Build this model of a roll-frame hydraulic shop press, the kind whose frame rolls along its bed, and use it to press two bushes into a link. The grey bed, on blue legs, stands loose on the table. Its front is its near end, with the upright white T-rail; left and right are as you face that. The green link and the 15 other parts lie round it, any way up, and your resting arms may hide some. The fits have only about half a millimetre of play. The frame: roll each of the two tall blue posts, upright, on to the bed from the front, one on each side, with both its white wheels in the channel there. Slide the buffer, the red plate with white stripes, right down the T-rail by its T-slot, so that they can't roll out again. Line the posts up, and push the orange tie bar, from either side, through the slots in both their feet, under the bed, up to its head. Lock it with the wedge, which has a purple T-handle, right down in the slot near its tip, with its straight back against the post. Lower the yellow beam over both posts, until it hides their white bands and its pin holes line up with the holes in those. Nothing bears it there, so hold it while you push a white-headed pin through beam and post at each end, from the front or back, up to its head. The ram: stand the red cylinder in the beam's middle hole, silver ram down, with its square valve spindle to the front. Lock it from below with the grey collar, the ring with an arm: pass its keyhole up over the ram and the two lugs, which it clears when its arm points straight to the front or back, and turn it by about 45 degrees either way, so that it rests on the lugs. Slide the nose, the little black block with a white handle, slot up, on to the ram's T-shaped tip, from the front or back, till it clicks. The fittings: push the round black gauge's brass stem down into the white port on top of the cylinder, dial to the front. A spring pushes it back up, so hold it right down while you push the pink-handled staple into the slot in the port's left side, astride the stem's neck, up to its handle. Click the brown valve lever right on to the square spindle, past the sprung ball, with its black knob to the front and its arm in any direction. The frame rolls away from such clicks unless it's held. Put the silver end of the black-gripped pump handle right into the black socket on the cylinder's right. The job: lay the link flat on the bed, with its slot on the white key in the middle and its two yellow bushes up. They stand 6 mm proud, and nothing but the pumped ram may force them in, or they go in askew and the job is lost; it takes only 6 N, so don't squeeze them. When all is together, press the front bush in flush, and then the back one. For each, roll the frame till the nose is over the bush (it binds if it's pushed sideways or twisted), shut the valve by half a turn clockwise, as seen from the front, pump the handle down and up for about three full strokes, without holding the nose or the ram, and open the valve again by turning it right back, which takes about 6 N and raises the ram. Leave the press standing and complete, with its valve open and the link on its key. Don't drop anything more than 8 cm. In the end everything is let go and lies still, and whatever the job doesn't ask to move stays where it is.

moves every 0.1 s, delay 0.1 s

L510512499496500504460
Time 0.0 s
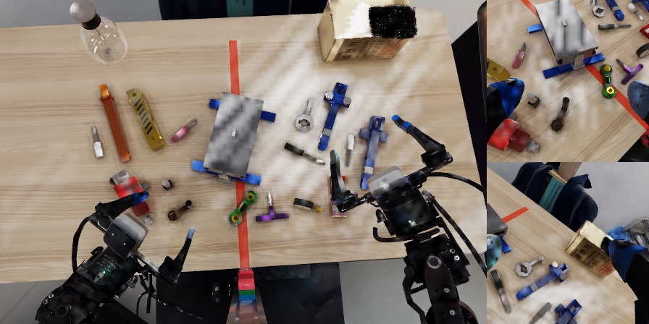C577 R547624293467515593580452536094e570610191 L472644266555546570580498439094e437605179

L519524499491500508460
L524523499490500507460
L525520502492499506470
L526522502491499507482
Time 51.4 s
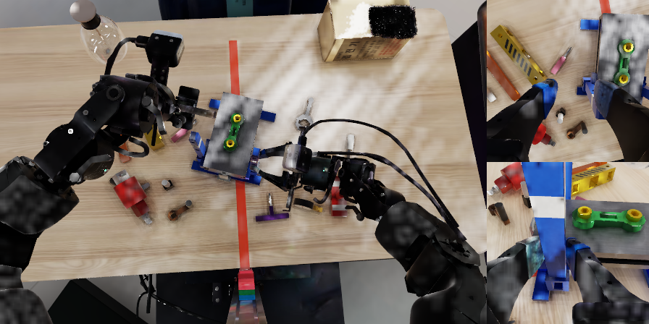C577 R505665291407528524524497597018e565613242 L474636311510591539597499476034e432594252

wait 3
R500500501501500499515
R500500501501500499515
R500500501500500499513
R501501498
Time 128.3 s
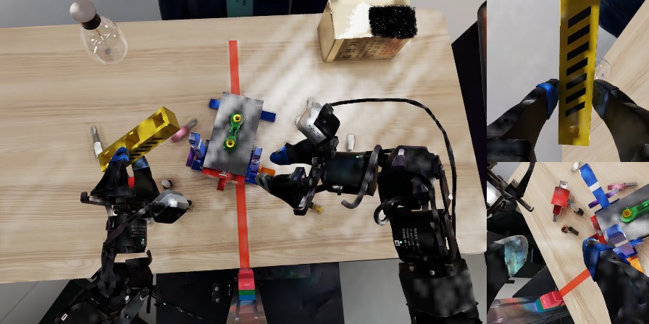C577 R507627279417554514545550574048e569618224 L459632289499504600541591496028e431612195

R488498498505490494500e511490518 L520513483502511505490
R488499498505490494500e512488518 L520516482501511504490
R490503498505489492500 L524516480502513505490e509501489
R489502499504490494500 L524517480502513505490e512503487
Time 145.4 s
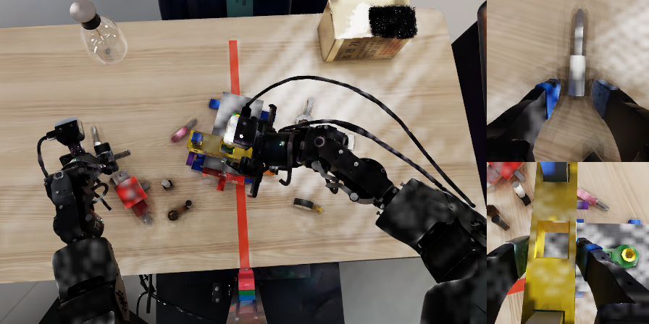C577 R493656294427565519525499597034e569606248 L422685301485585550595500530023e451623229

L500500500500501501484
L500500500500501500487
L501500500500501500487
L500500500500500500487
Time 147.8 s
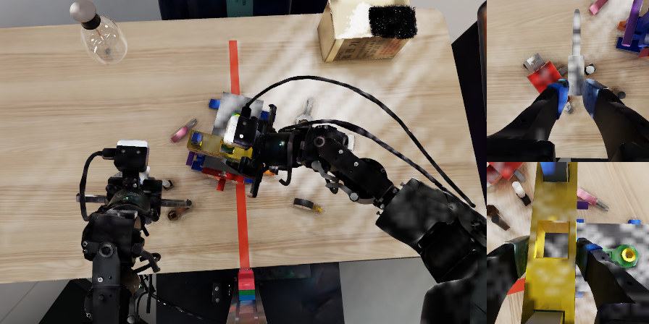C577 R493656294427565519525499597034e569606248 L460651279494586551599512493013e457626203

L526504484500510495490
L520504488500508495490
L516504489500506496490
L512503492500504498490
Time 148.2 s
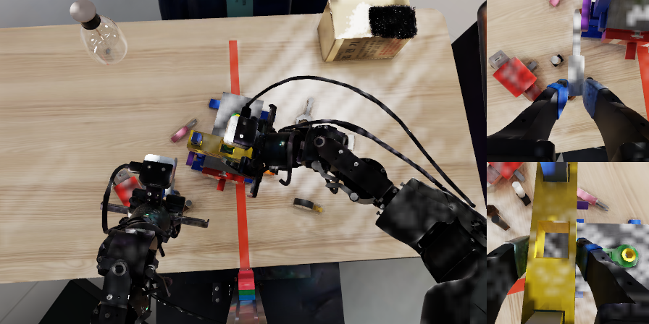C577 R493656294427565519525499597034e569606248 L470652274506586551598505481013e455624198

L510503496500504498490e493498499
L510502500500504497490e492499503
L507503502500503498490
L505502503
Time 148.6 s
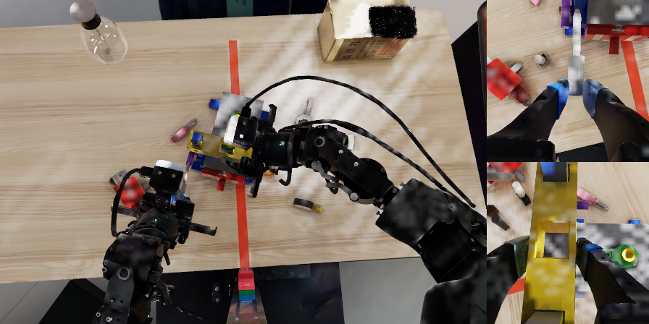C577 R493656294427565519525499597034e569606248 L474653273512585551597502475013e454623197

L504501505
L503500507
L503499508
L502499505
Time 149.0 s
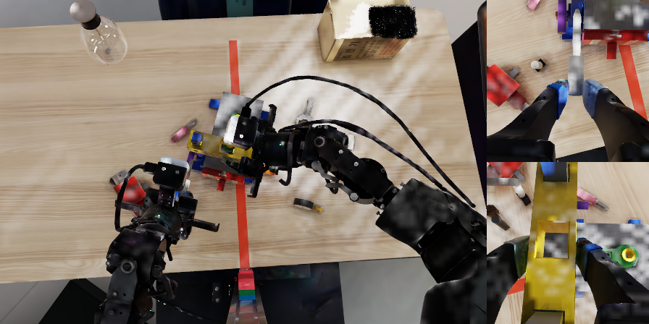C577 R493656294427565519525499597034e569606248 L475654275512585551597501474013e454624198

L502499502e497500503
hold
hold
hold
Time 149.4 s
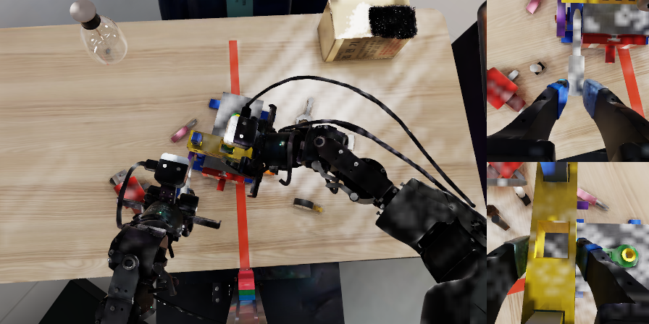C577 R493656294427565519525500597034e569606248 L476653276513585551597501475013e454624200

hold
L500499500500502501490
L500498500
L501498503
L502499506
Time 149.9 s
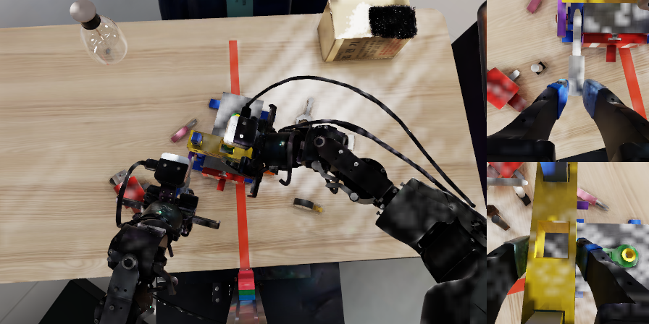C577 R493656294427565519525500597034e569606248 L475653276512585551596502474013e453624200

L503500506
L503501505
L504500505
L504500506
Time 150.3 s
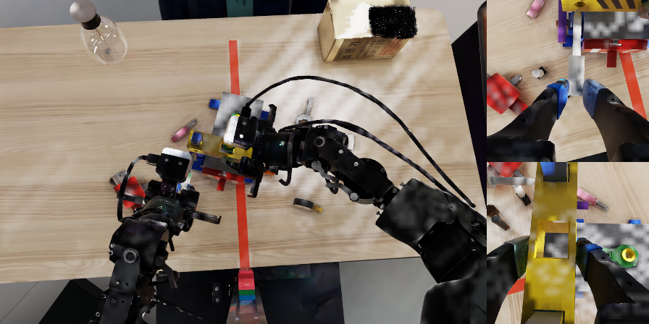C577 R493656294427565519525500597034e569606248 L476653278512585551596502473013e453625202

L504499506
L503500505e496500508
L503499505e495500508
L501500506
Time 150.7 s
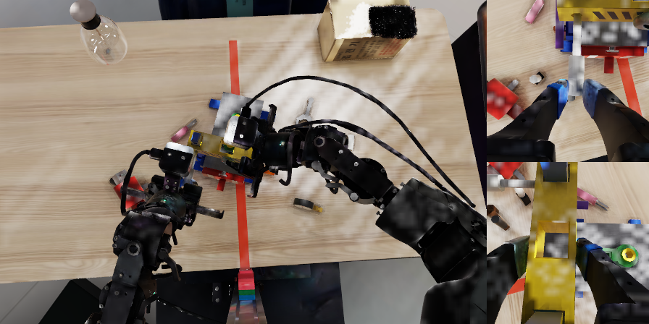C577 R493656294427565519525499597034e569606248 L477653280513585551596502473013e454625205

L502499508
L502499507
L502499507
L503499507
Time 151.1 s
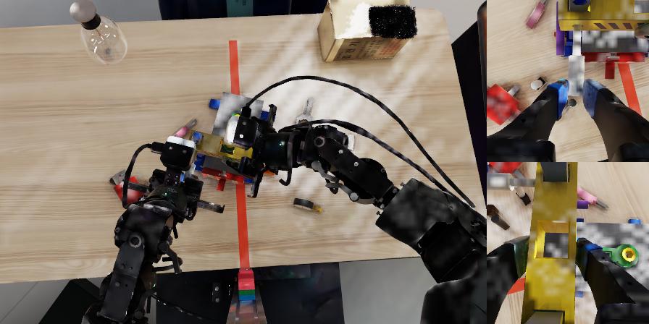C577 R493656294427565519525500597034e569606248 L477653282513585551596502473013e453626208

L503499508
L503499508
L503499508
L503499508e496500511
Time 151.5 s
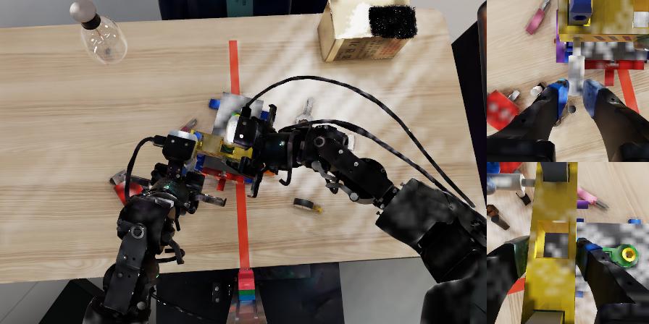C577 R493656294427565519525500597034e569606248 L478653285513585551596501473013e454626211

L503498509e496499511
L502499508
L502499508
L502498508
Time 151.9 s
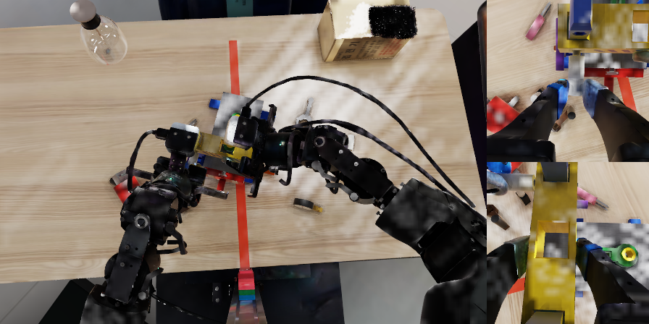C577 R493656294427565519525500597034e569606248 L479653287513586550596501473013e453626214

L502499505
L501499503
L500499502
L501499502
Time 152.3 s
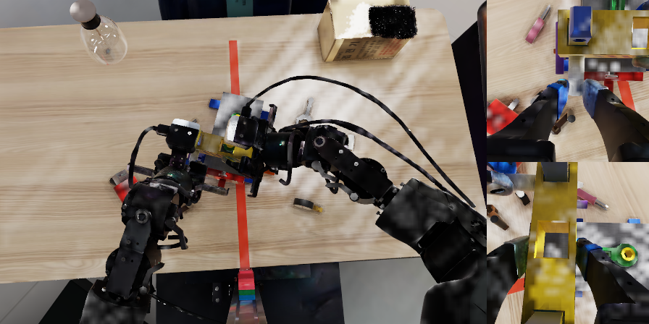C577 R493656294427565519525499597034e569606248 L479653289513586550596501473013e453626215

L501499502
L501499502
L500499502
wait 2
L501499501501500500515
L501499501501500500515
L500499500500500500512
L500501497
L500501498
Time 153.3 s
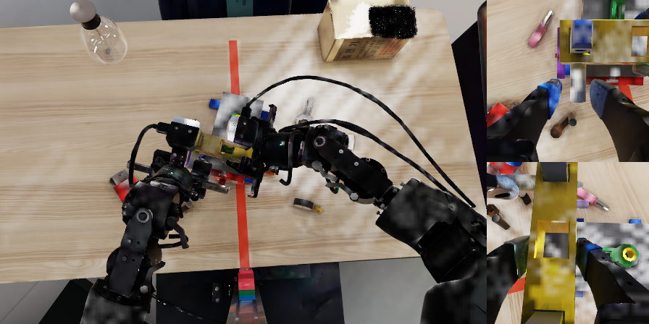C577 R493656294427565519524500597034e569606248 L479653290512585552596502473027e453626216

hold
hold
L498488491
L496475484
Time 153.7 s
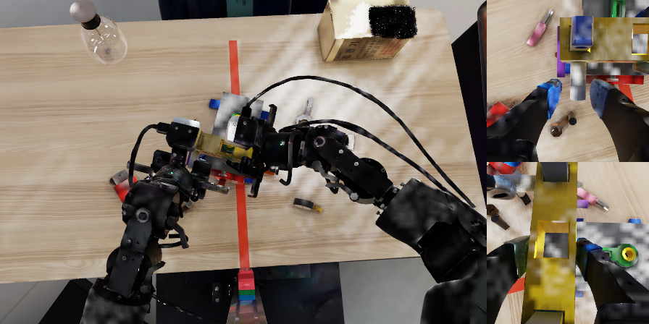C577 R493656294427565519525500597034e569606248 L479652289512585551596502473027e453626215

L496476488
L492483486506502503512
L488486481511505506513
L487491477514508509507e469487465
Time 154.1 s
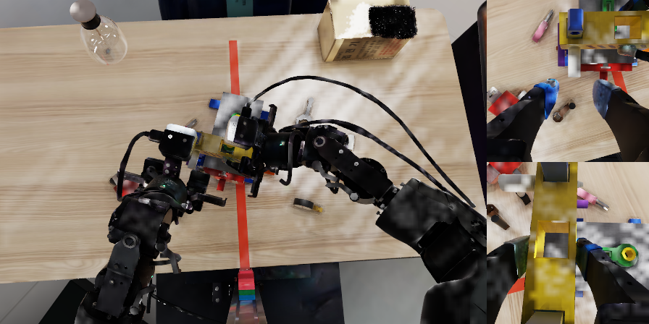C577 R493656294427565519525500597034e569606248 L478643284512582555596505471035e451625212

L488498476513510511500e467482462
L490504478512510512500
L492506480512510511500
L494509481512511511500
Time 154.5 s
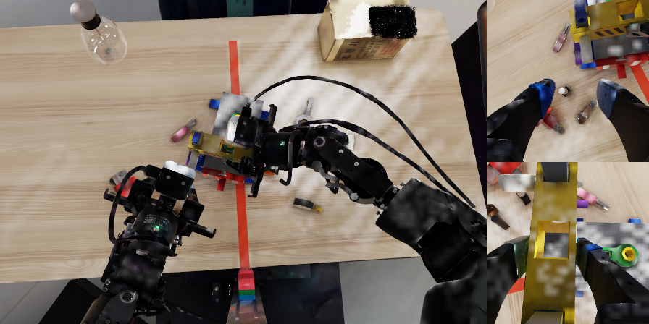C577 R493656294427565519525500597034e569606248 L474640278508570571590526464039e441619199

L494510482511511512500
L496511484511511512500
L497511487511511511500
L498512490511511511500
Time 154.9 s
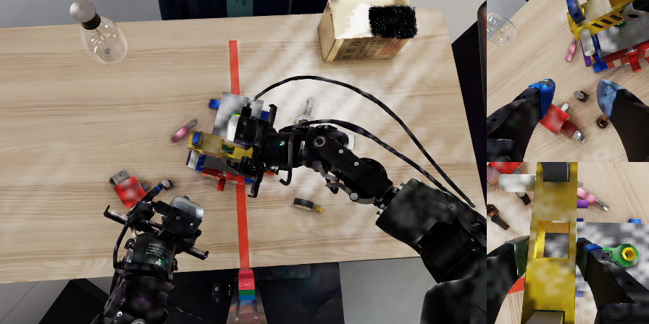C577 R493656294427565519525500597034e569606248 L473641273510554584577550459039e433611189

L499512492511511512500
L500511494511511512500
L501510497512511511500
L502510499512511511500
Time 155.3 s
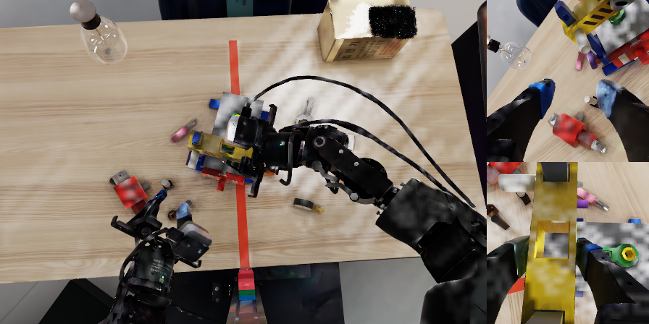C577 R493656294427565519525500597034e569606248 L473644272516540590561568459039e431607188

L502510501512511511500
L503508503513511511500
L504508506514511512500
L506508507513511511500
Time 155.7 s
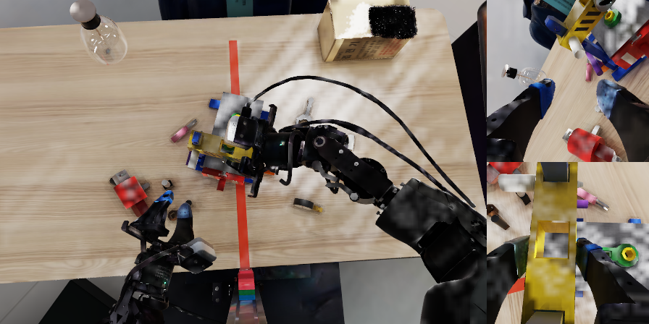C577 R493656294427565519525500597034e569606248 L475647272523529593545581464039e430608190

L506506509513511510500
L507505511514511510500e509512506
L508505513514511511500e511513507
L507505515514510510500
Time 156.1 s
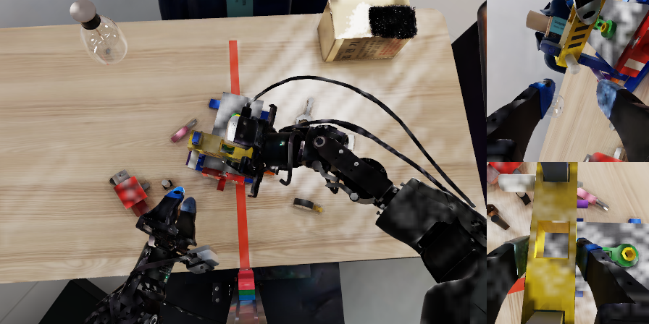C577 R493656294427565519525500597034e569606248 L478650275536517592526593473039e432611193

L508504516514511510500
L508504516513510509500
L508502514510508507500e511511511
L507501512508506505500e511510507
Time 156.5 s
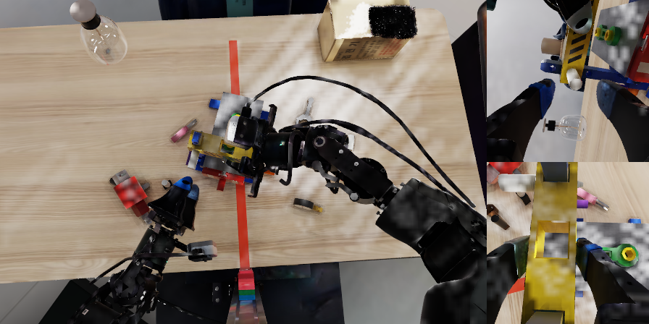C577 R493656294427565519525500597034e569606248 L481651280548507588509599487039e434615198

L503500508505503503500
L503501506504503503500
L504501506505504503500
L504501507505504503500
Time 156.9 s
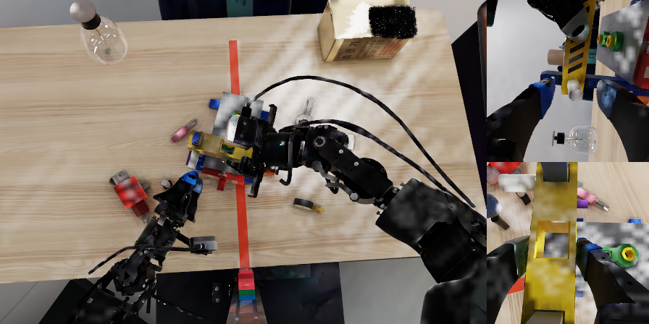C577 R493656294427565519525500597034e569606248 L483652283552503585504600494039e437618200

L504500507505504503500e509506504
L505500506505504503500e510506503
L502500505503501502500
L501500502
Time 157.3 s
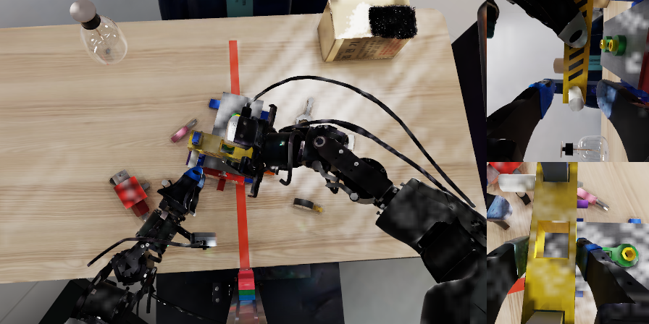C577 R493656294427565519525500597034e569606248 L484652285557501582499600500039e439620203

hold
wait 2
L505501508
L509502513
L510500513
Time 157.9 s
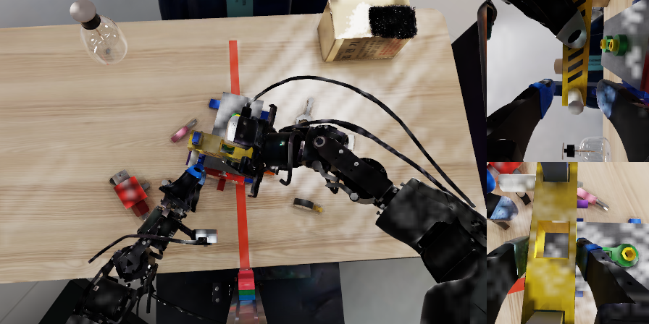C577 R493656294427565519525500597034e569606248 L485652288556500583498600501039e441621204

L509500511
L508501509
L507500508
L505500505500500499500
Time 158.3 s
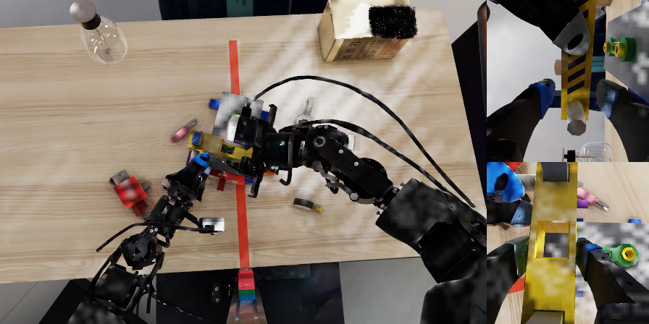C577 R493656294427565519525500597034e569606248 L488652292556500583498600501039e443622207

L504500504
L505501505
L506500506
L506500505
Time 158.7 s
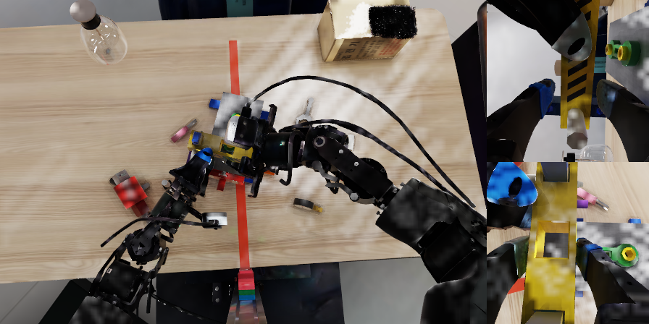C577 R493656294427565519525500597034e569606248 L489652294556499583499600501039e444623209

L504501502
L502501500
L501501499499500500461
L501501499499500500461
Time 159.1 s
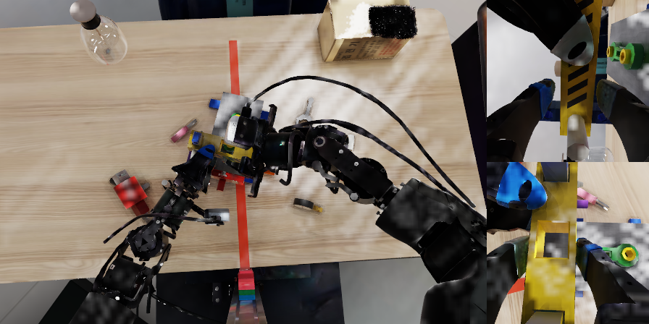C577 R493656294427565519525500597034e569606248 L490652295556500583499600501033e445624210

L501501499500501500473
L501500499500501500472
L501500499500500500472
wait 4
R500500500500500500515
R500500500500500500515
R500500500500500500513
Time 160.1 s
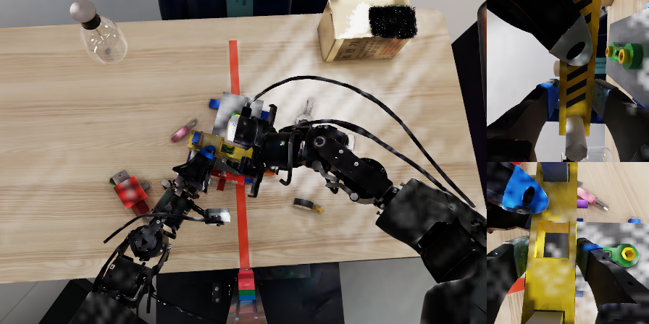C577 R493656294427565519525500597046e569606248 L490653295556500583499600501028e445624210

hold
hold
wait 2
R511491497
R522481494
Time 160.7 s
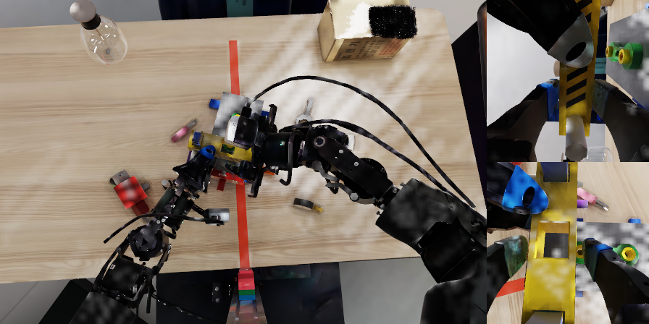C577 R494655293426565518524500597048e570605248 L490653295556500583499600501028e445624210

R523484495
R521479500499505499483
R520473501497508498483
R516475503499506498490
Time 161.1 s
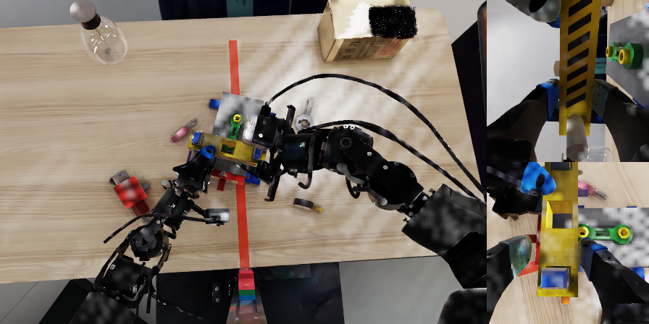C577 R501649292428567519528503596037e576601245 L490653295556500583499600501028e445624210

R516475504499508498500
R520472505496513497500
R517477505498510497500
R518477506498511497500
